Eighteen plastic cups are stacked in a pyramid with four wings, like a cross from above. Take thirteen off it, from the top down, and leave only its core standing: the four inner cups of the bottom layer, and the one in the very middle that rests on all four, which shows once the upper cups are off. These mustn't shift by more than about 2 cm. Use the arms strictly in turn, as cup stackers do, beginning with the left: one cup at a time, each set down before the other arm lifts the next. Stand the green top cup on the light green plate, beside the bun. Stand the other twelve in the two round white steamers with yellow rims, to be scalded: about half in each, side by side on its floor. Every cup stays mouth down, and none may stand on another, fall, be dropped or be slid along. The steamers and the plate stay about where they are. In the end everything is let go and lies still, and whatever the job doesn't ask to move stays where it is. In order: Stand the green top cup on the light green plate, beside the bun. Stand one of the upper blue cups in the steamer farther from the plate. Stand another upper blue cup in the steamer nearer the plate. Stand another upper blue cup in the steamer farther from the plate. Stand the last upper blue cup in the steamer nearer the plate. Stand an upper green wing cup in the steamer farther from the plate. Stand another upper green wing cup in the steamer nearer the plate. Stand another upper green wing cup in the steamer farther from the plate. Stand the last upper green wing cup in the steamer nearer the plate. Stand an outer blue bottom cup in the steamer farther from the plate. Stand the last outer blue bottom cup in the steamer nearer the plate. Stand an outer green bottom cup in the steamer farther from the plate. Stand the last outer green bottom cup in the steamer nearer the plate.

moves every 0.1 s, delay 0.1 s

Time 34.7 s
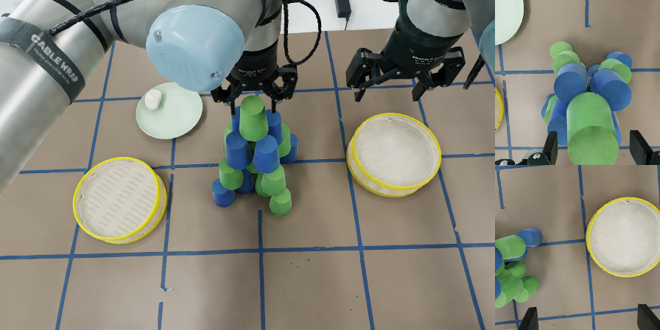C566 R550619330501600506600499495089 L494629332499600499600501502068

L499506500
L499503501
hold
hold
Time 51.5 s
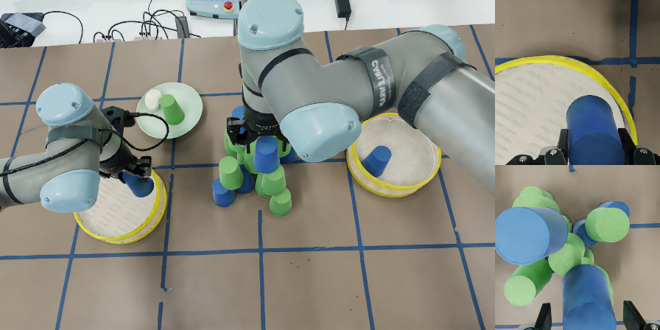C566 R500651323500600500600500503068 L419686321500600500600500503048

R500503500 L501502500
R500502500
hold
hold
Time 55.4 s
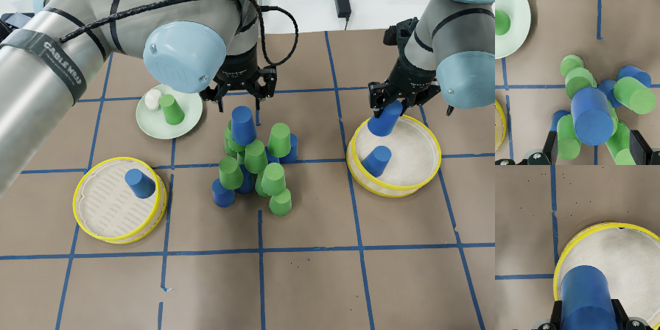C566 R569661349500600500600500503048 L487639341500600500600500503068

hold
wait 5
R499508499 L500504500
R499516499 L500509500
R499532499 L500517500
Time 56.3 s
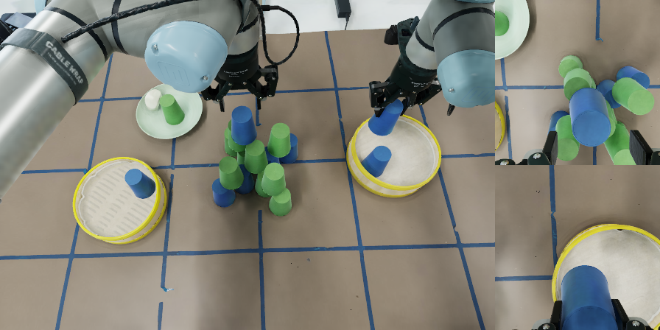C566 R570661350500600500600500502048 L487639341500600500600500503068

R499547498 L500525499
R499556498 L500530499
R499561498 L500532499
R499556498 L499530499
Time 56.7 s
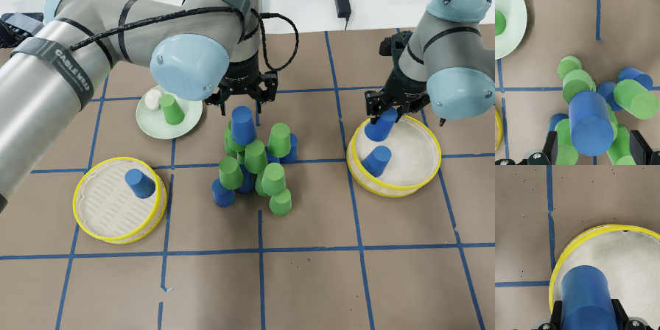C566 R570671350500600500600500502048 L487644341500600500600500503068

R499550498 L499526499
R499537498 L499520499
R499527498 L499515499
R499517498 L499510499
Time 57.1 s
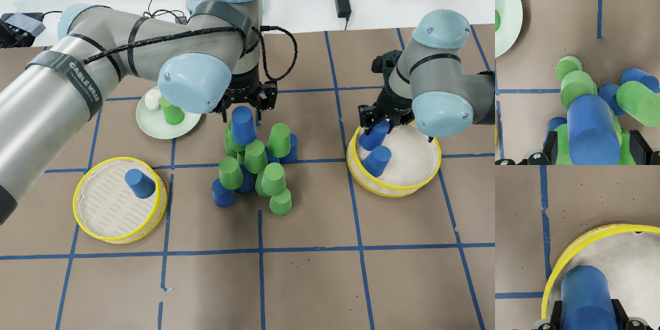C566 R570683350500600500600500502048 L487650341500600500600500503068

R499510498 L499506499
R499506498 L499504499
R499504499 L499502499
R500502499
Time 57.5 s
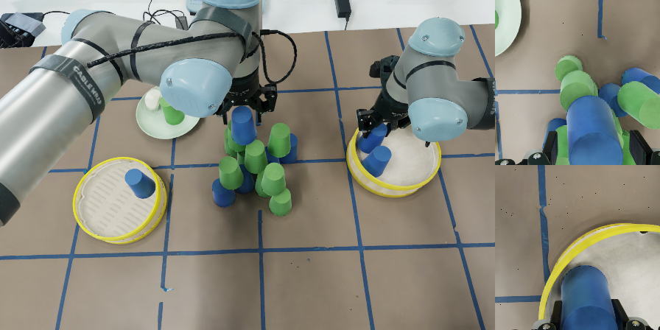C566 R570686349500600500600500502048 L487652341500600500600500503068

hold
hold
hold
hold
R500499500500501500520 L500500500500500500460
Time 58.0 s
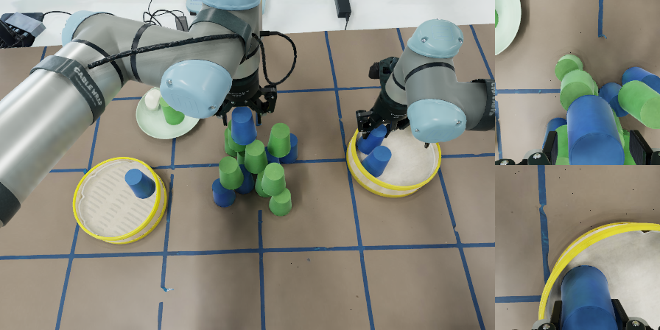C566 R570686349500600500600500502048 L487652341500600500600500503068

R500499500500501500520 L500499500500500500460
R500499500500501500520 L500499500500500500460
R500499500500500500520
R500499500501500500518 L500499500500500500460
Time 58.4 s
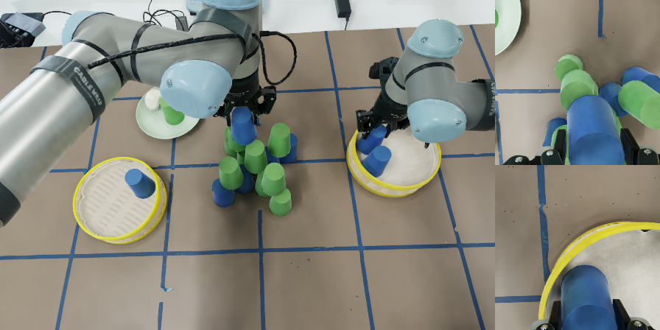C566 R570686349500600500600500502058 L487652341500600500600500503050

L500499500500500500460
R500494501 L499495501500500500460
R500490500 L499490502500500500460
R499474500 L484484501
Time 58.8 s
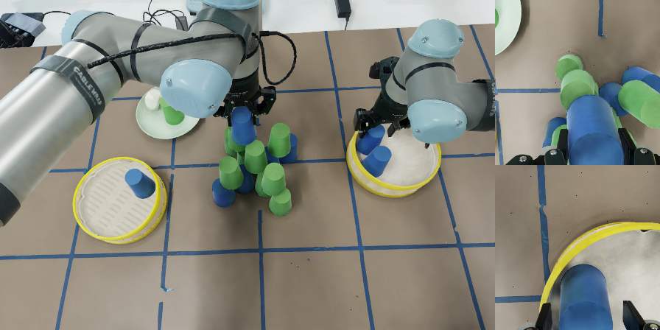C566 R570686349500600500600500502067 L487652341500600500600500503048

R498459500 L470479500
R489439500 L448484490
R480424498500501500500 L430490479
R458423496 L417502466
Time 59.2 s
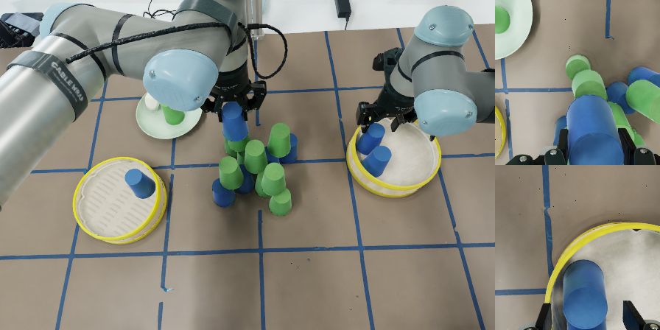C566 R569677349500600501600500502067 L480648341500600500600500503048

R440427493500502500500 L410509457
R421443491500503500500 L407516450
R407459489499504500500 L407520445
R399476488499504500500 L409524442
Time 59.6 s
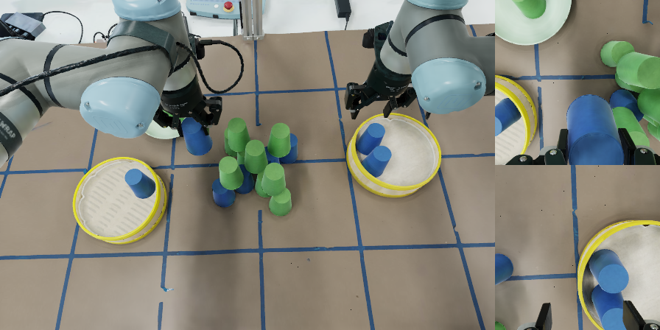C566 R553659348500600501600500500067 L456650330500600499600500503048

R395488488500504500500 L411526441
R398500488500504500500 L416526443
R403507488500504500500 L422526445
R416511490500504500500 L433523452
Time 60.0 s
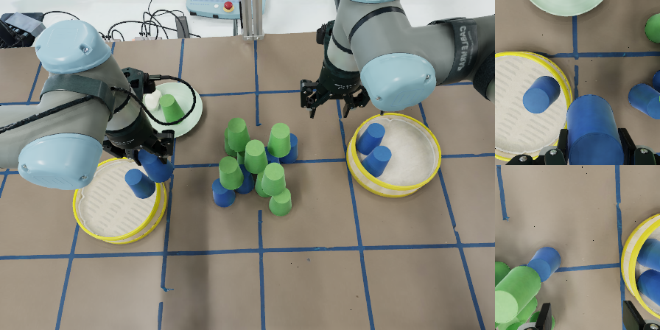C566 R531655345500600501600500497067 L438655318500600499600500503048

R428513491500503500500 L442521459
R447512494 L457516470
R462511496 L469512478
R476508498 L481508487
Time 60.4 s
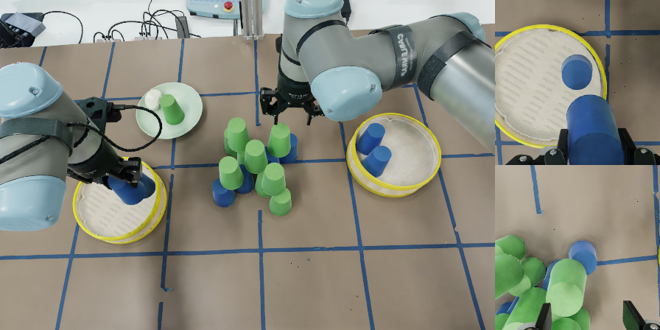C566 R514658343500600501600500494067 L423660308500600500600500503048

R486505499 L490505492
R493503500 L495503496
R496502501 L498502498
R498502501
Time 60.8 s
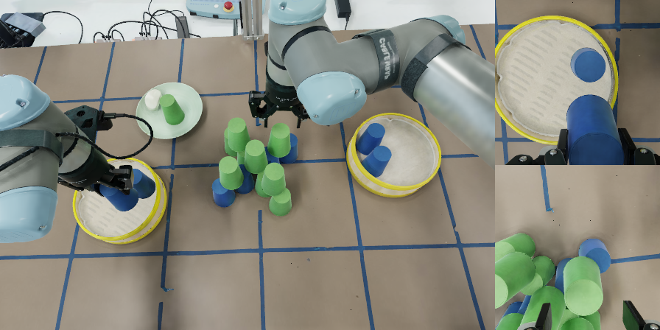C566 R509659342500600501600500493067 L419661305500600500600500503048

hold
hold
hold
hold
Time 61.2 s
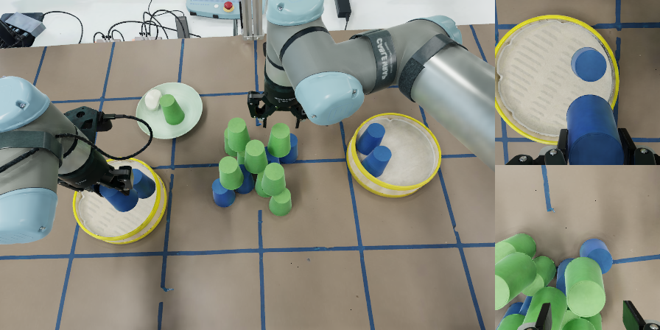C566 R509660343500600501600500494067 L419662305500600500600500503048

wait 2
R501503500 L500507500
R501508500 L500515500
R500516500 L500531499
R500525499 L500546499
R501530499 L500555499
R501532499 L500560499
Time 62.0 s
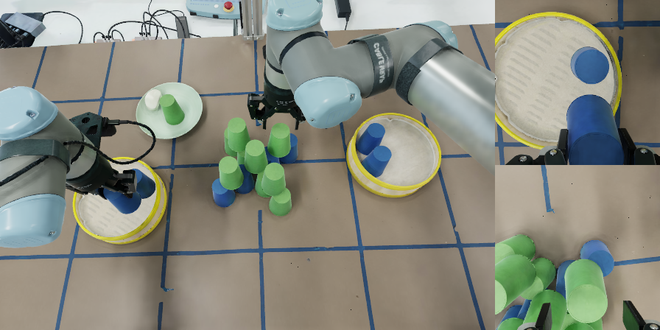C566 R509663343500600501600500494067 L419668305500600500600500503048

R501530499 L500555499
R501526499 L500549499
R501520499 L500537499
R501515499 L500527499
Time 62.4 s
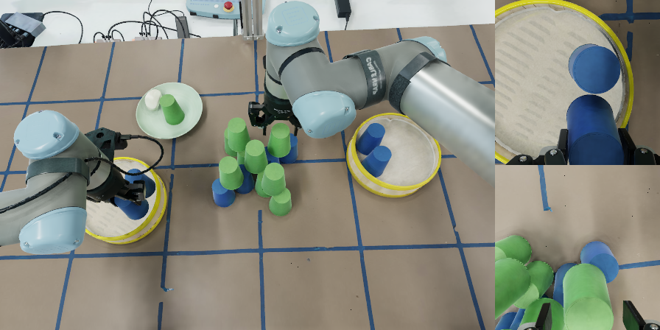C566 R509670343500600501600500494067 L419682305500600500600500503048

R501510499 L500517499
R500506499 L500510499
R500504499 L500505500
R500503499 L500503500
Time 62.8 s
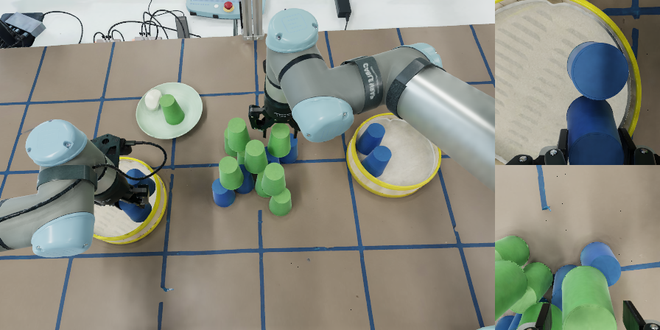C566 R509672343500600501600500494067 L419686305500600500600500503048

R500502499
hold
hold
hold
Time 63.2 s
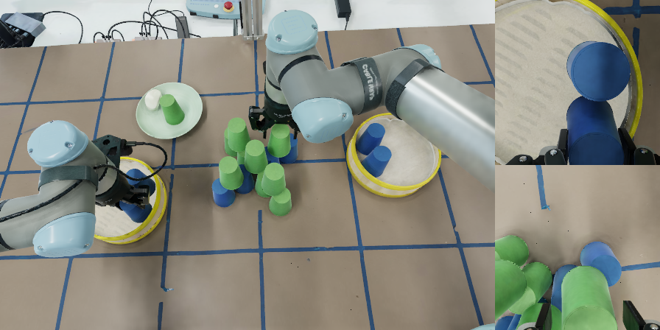C566 R509673343500600501600500494067 L419687305500600500600500503048

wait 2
R500499500500501500460 L500499500500501500520
R500499500500501500460 L500499500500501500520
R500499500500500500460 L500499500501501500520
L500498501501500500520
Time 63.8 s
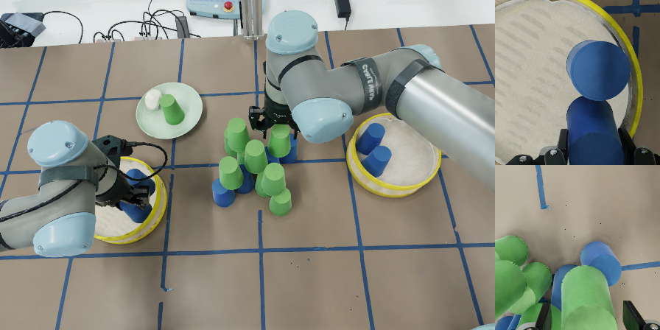C566 R509673343500600501600500493061 L419687305500600499600500502050

R500499500500500500460 L500498501501500500515
R500499500500500500460 L500499500
R501494500500500500460 L500496500
R501489500500500500460 L500492500
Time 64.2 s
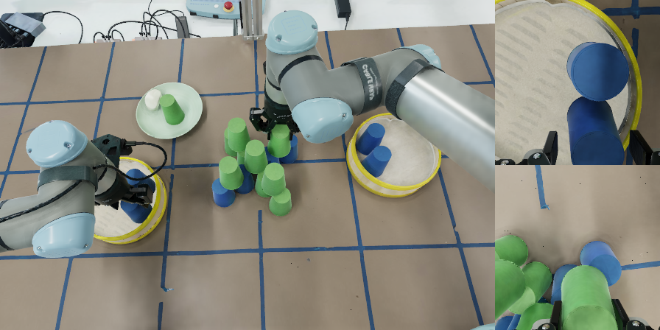C566 R509673342500600500600500493048 L419686305500600500600500502068

R513478498 L500476506
R525468495 L500462511
R548464490500498500490 L510447524500501500500
R567462486500495500490 L519436535
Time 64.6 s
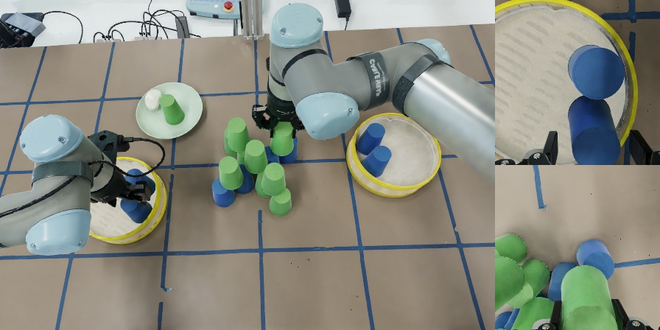C566 R511668342500600500600500493048 L419681306500600501600500502067

R585467481500491500490 L541437540500504500500
R597471478500488500490 L559441541499505500500
R604477476500485500490 L578453535499507500500
R608482475500482500490 L591464528499508500500
